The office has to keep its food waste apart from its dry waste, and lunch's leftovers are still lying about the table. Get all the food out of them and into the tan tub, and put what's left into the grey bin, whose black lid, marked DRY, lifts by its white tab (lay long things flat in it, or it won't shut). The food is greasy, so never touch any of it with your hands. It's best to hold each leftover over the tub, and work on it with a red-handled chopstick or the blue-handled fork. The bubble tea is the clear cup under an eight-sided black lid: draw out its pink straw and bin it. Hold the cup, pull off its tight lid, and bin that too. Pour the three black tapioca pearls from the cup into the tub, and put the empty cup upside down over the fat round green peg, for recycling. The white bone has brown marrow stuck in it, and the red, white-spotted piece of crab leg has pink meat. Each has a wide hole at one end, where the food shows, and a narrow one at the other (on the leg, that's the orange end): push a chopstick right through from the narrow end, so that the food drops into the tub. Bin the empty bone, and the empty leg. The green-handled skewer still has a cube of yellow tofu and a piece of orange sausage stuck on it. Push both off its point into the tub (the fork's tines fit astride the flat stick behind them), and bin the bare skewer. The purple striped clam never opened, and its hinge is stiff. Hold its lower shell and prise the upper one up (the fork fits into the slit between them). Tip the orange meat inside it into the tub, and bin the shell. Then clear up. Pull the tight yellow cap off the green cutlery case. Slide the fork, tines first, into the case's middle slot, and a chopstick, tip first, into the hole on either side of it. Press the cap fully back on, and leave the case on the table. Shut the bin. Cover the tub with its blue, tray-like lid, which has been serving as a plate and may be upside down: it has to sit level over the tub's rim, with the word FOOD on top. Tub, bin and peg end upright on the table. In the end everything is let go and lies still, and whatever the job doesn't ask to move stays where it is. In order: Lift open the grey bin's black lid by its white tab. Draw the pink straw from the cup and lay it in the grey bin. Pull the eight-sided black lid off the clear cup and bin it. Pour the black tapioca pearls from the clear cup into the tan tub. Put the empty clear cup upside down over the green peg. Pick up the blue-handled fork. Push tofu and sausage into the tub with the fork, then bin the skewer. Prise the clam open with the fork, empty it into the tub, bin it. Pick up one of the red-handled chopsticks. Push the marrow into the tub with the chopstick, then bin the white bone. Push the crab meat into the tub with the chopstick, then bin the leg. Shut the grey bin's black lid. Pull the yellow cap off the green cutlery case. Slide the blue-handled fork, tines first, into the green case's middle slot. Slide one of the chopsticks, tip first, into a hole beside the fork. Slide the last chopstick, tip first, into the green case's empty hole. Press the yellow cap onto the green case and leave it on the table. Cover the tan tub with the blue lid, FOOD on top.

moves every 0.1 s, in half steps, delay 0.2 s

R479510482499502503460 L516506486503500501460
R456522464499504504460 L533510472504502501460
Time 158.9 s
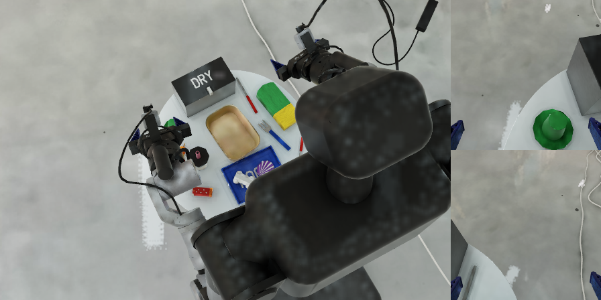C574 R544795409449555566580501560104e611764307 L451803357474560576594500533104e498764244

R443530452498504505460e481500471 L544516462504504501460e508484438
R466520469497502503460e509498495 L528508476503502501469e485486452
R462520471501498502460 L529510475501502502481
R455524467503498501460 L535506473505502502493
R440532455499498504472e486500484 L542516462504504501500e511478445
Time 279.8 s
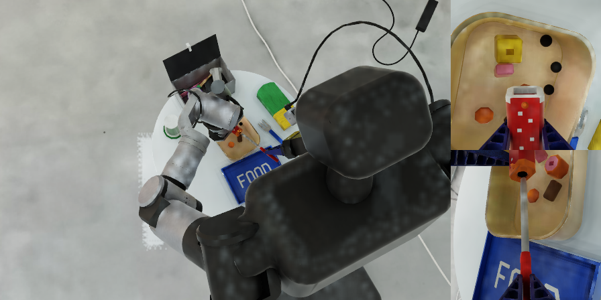C574 R532826340420560503552566553008e641749324 L505830363516597520561474575027e469748291

R508450571521514482492 L478436558521516518490
R503466569519512483492 L475448549516514516490
R501478551517508488492 L478460539511510513490
R494490555515506488492 L474464541511510513490
R491502567516508486492 L467462545512512517490
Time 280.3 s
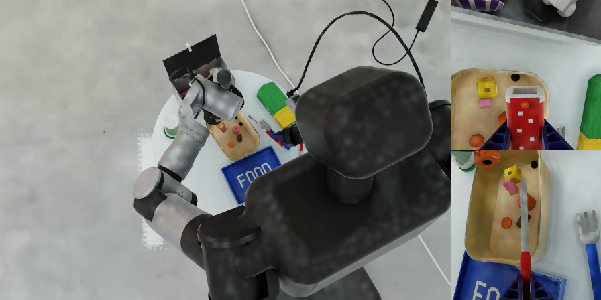C574 R534817354432570521566547558008e639752317 L500817375506594533572473564027e467744295

R488502568517508488492 L466466542512510515490
R487510562513506489492 L467474539511510513490
R485518567513506489492 L464480542510512516490
R483522567513506489492 L464482542510510518490e505492513
R481528562514506487492 L468494541510510518490e510498511
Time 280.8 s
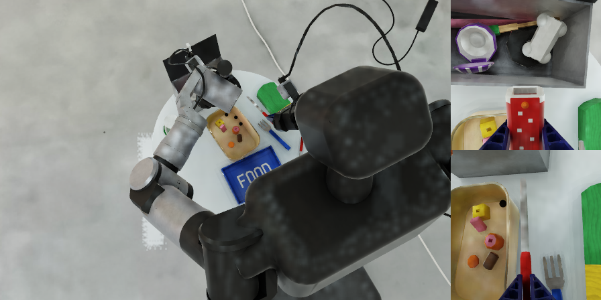C574 R531820371442574534574531560008e629757319 L493809386498591542582477553027e466740299

R479534560514504487492 L473506539510510516490
R477536550512504487492 L472510535510510516490
R475544538516504486492e435518497 L475526532508510516490
R469554526519504483492 L477542531508510516490
R478542510512502487492 L485534518504506511490
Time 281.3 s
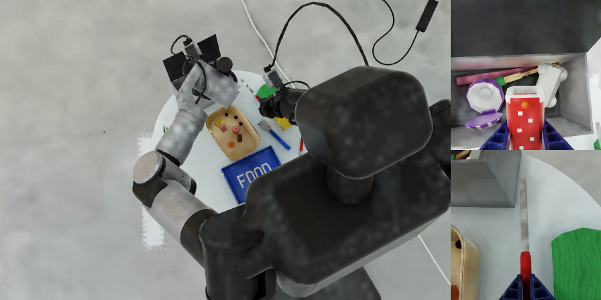C574 R526828385453575547579513559008e615761323 L486810396489585551589485543027e469739302

R487534498506502494492 L488538508502502506490
R493534498506502494492e482500510 L494542508501502504490
R489532491506500494492e484498516 L494546500499502504490
R493516498505498496492 L494526500
R497512497 L495522498
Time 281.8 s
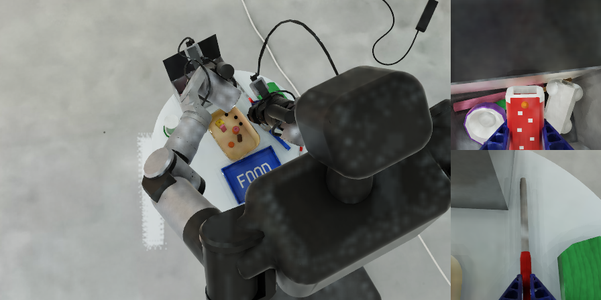C574 R522838386460574554581501558008e605763322 L484820399486583554591489539027e473741303

R498510501 L496522499
R498510501e503496520 L497524497
R498506501e504494524 L495520498
R499504503 L497516499
R500506500 L497516499
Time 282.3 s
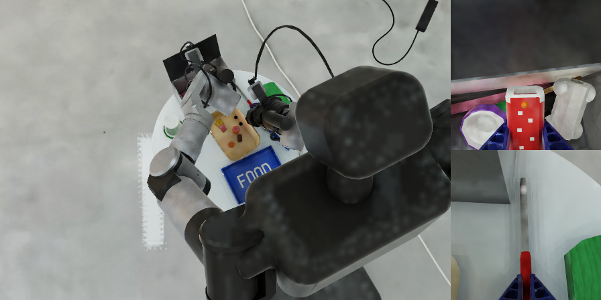C574 R522841385460574554581501558009e604763324 L484825399486583554591490539027e476742304

R501506502 L497516499
R498506501 L497514497
R498504501e502496518 L495512498
Re503494520 L497508499
hold
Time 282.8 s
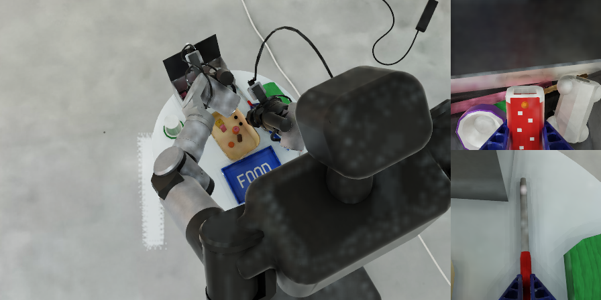C574 R522842385460574554581501558009e605762326 L484828399486583554591490539027e478743304

Le495492504
Le493492505
L494498500
L496500499
L496500499
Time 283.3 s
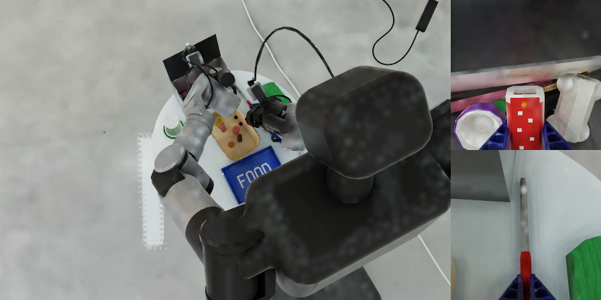C574 R522842385460574554581501559009e605762328 L484829399486583554592490539027e478742305

hold
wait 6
R500500500502500499514 L500500500500500500514
R500500500502500499512 L501500502500500500512
R499500496500500500509 L501498502500500500510
L500500500
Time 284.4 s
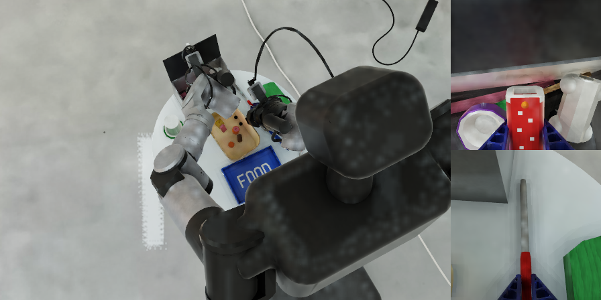C574 R522842386460574555581500559019e605762328 L484829399486583554591490539037e477742305

hold
hold
R499496496 L502470495
R501492496 L503440490
R501494497 L506452498
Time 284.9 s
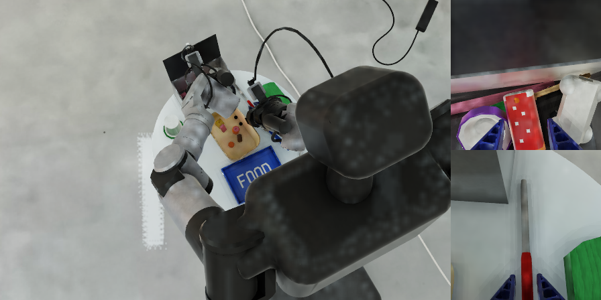C574 R522842385461574555581500558019e605762328 L483827398485583553591491539037e476741305

R504494499 L507456502499508504500
R504490499e510494516 L500448500494514508500
R503488497e510494518 L499442509494524513500
R500484500 L496452512491528516500
R499484498 L491460511489528518500
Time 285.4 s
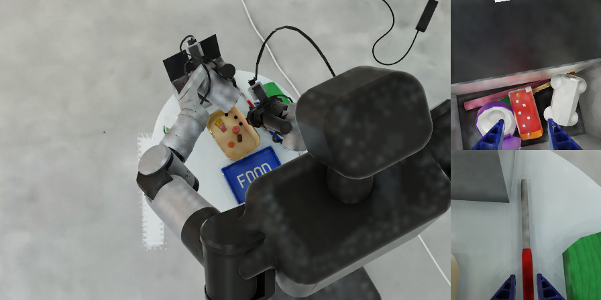C574 R522840385461574555581500558019e607761329 L483814398486584552595497530037e470737305

R504486499 L488460513490528520500
R509490495 L487464511490528520500
R512490492 L488466513490528520500
R514490491 L486468509490528520500
R516490490501500502500 L486468509490530520500
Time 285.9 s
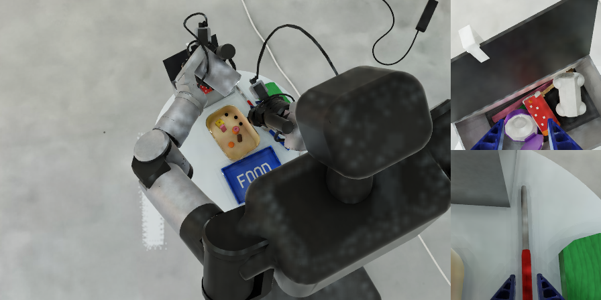C574 R523836384460574555581500558019e610761330 L482804401485587548599516503037e468728310

R519492489 L484470510490530520500
R519492487503502501500 L484472508492528520500
R521492486 L484476508492528520500
R524494485503500501500 L484478508492528520500
R528492488 L484478510494528519500
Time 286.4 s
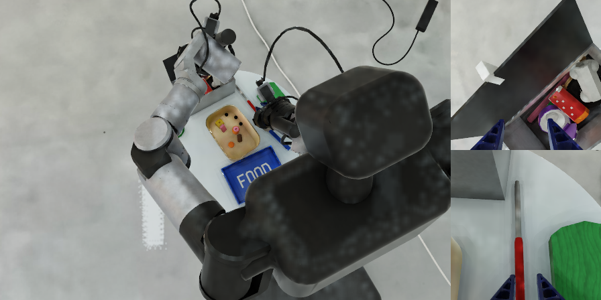C574 R527834381460572556582500558019e615760327 L478797403482588545591532474037e468722314

R526494484503500503500 L484480508494530519500
R527492486 L482484508492530520500
R529496486 L482488510494530519500e503496503
R526494491503500503500 L485490512494530519500e503500501
R528494490 L486494509493528517500
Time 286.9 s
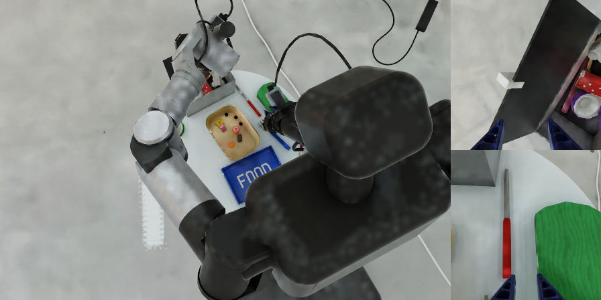C574 R535832378459571558582500558019e622759323 L474792405479587545573545448037e468718316

R531496487 L485496512495530517500
R529494492503500501500 L481500513495530517500
R529494492 L479506512493528517500
R531496491503500501500 L481508513495528517500
R527496493 L489522510496520512500
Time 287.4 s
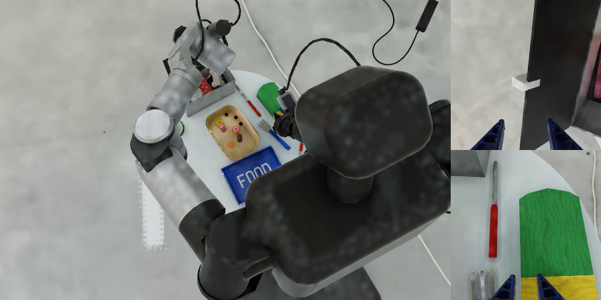C574 R543830375458569560582500558019e630757319 L469792409478586546545551427037e469717316

R525498493 L491536505496512508500
R522496497501498502500 L498550501499506503500
R520498497 L497556497
R518500498 L512536473501500502500
R514500497 L527510448505502502500
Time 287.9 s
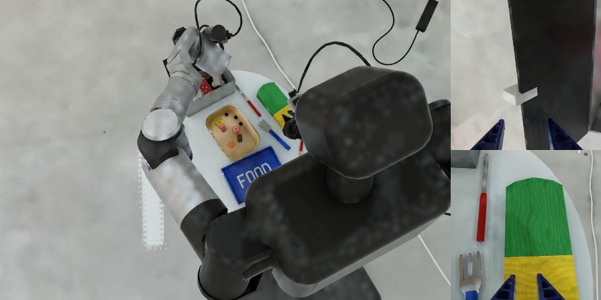C574 R548830374457568560581500558019e635754317 L468801410479585547536552423037e469720315

R513500500 L538500444517508507500
R510500499 L542506443525510512500
R509502501 L545518440530512513500e464554438
R506504500 L543526441532512512500e477564434
R505506502 L535542443529510509500
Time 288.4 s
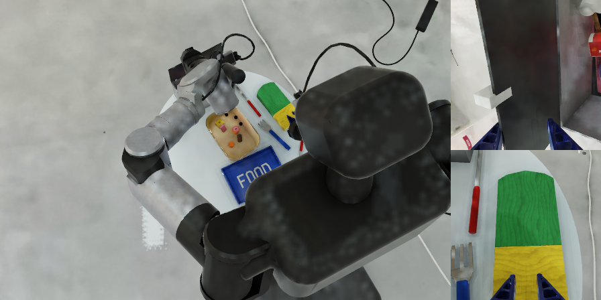C574 R551830373457568559581501558019e637753316 L474802398473572564527569433037e462727306

R501506502 L529546454524510509500
R501504502 L518538466517506507500
R497502503 L517530475512504504500
R497502503 L512524479512504504500
R497502503 L510526480510502503500
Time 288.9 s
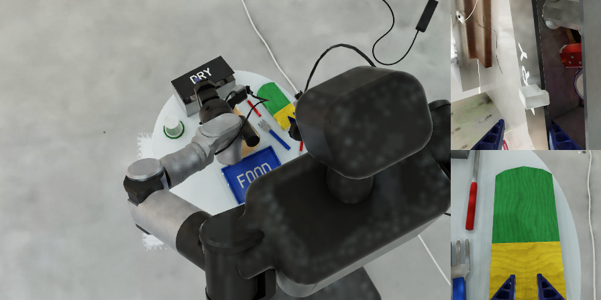C574 R551832373457568559581500558019e637753316 L481809389473555580517584448037e461739294

R498500505 L507522485505502502500
R498500505 L506510487
R497500503 L506502487
R497502503 L509500489
R497500503 L507500489
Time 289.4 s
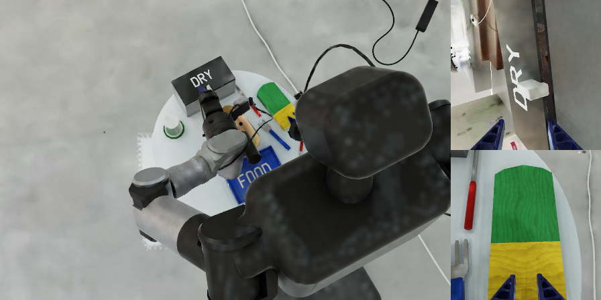C574 R551832373457568559581500558019e637753316 L482813385474550582515586452037e462743291

R497500503 L506500487
R497500503 L507500489
R497500503 L504500494
R497498503
R497498503
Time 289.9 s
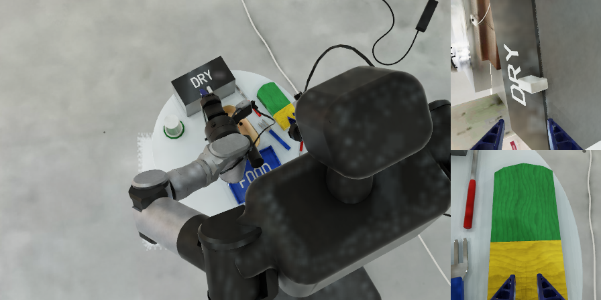C574 R551833373457568559581500558019e637753316 L484813383474550582515586452037e462744290

R497498503
R497498503
R497498503
R497498503
R499498503
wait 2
R499502503503500501540
R499506504503500501540
R503514501500500500540
R501514502500500500536
R499512503500500500524
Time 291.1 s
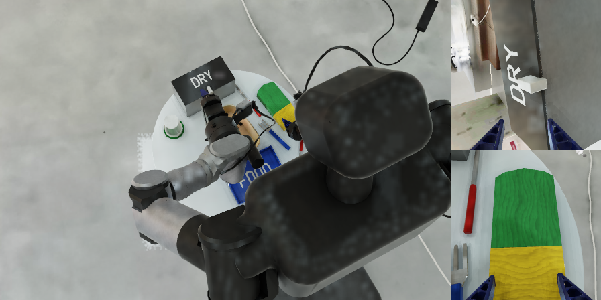C574 R551834374456567560581500558064e636754316 L484813383474550582515587452037e462744290

R499510503500500500510
R498514505
R496518506
R499512504
R501512504
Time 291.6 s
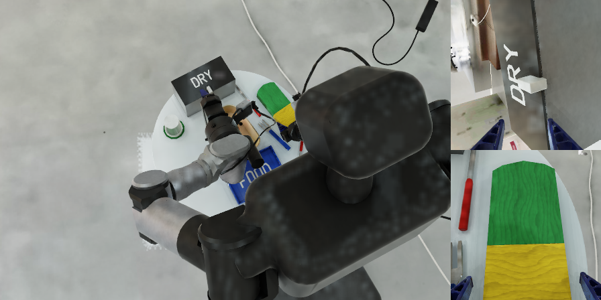C574 R550838375456567560581500558087e634755316 L484813383474550582515587452037e462744290

R499512504
R497514503
R497514503
R497514503
R499512504
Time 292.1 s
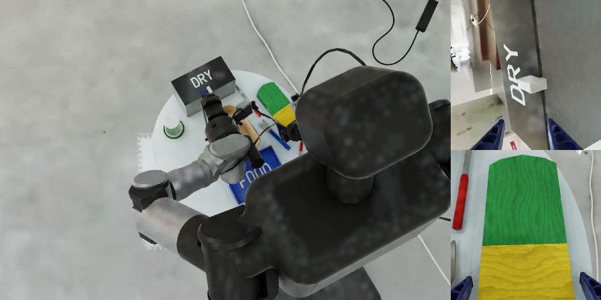C574 R549840376456567560581500558087e632756316 L484813383474550582515587452037e462744290

R499506503
hold
hold
hold
hold
